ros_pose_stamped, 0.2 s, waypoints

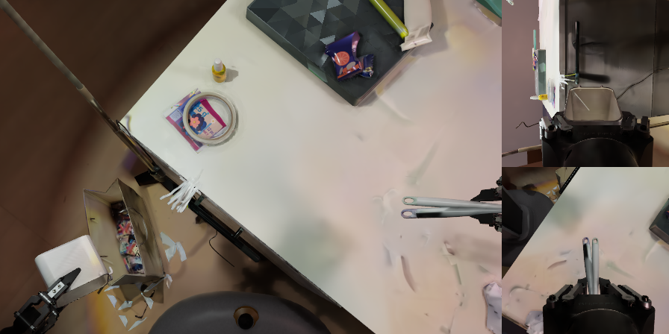R 386 -281 201, 1 19 -98, 100 -1 1, 19. L 227 299 3, 74 -53 -41, -35 22 -91, 77. Camera 304 30 882, 16 0 -99, 9 -100 2
right_pose: {position: {x: 0.3860, y: -0.2810, z: 0.2011}, orientation: {x: -0.708, y: -0.699, z: -0.070, w: 0.065}}
right_gripper: {position: 0.0194}
left_pose: {position: {x: 0.2274, y: 0.2990, z: 0.0028}, orientation: {x: -0.393, y: 0.741, z: -0.488, w: 0.242}}
left_gripper: {position: 0.0770}

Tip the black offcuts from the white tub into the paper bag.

right_pose: {position: {x: 0.3859, y: -0.2811, z: 0.2009}, orientation: {x: -0.708, y: -0.700, z: -0.070, w: 0.066}}
right_gripper: {position: 0.0000}
left_pose: {position: {x: 0.2294, y: 0.2995, z: 0.0048}, orientation: {x: -0.391, y: 0.741, z: -0.488, w: 0.244}}
left_gripper: {position: 0.0456}
